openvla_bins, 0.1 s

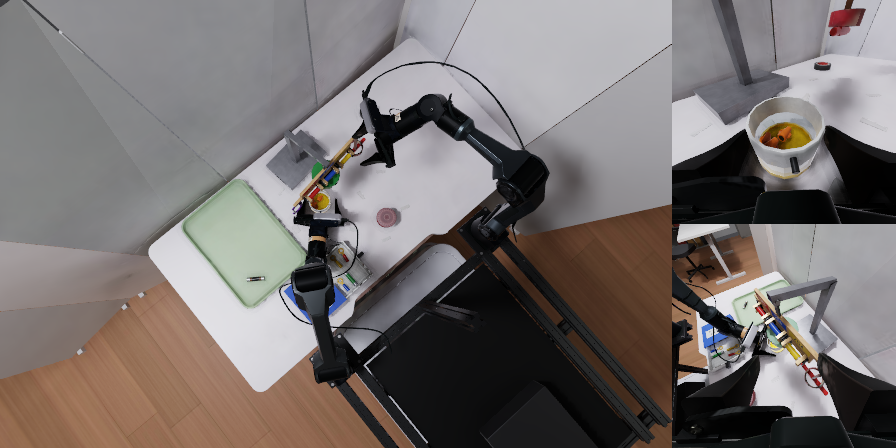R 66 -198 1041, -72 33 62, -24 -94 23, 75. L -51 -73 1287, 5 -90 43, 100 5 0, 95. Camera 1284, 0 -14 -99

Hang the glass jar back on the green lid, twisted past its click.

122 127 133 131 126 124 195 128 128 128 128 128 128 243
